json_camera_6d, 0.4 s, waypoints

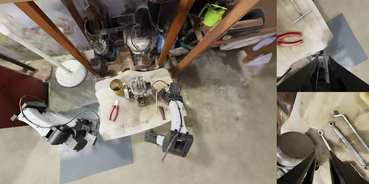R 186 17 805, -21 -13 97, 77 59 24, 33. L -330 297 687, 25 35 90, -37 90 -24, 26. Camera 877, 0 -26 -97
{"right": {"position": [0.186, 0.017, 0.805], "rotation": [0.602, -0.798, 0.024, 0.770, 0.589, 0.244], "gripper": 0.033}, "left": {"position": [-0.330, 0.297, 0.687], "rotation": [0.894, 0.274, -0.355, -0.371, 0.897, -0.240], "gripper": 0.026}}

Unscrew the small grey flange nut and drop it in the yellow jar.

{"right": {"position": [0.141, 0.050, 0.776], "rotation": [0.886, -0.447, -0.125, 0.443, 0.736, 0.512], "gripper": 0.034}, "left": {"position": [-0.330, 0.297, 0.687], "rotation": [0.894, 0.274, -0.354, -0.370, 0.897, -0.240], "gripper": 0.025}}
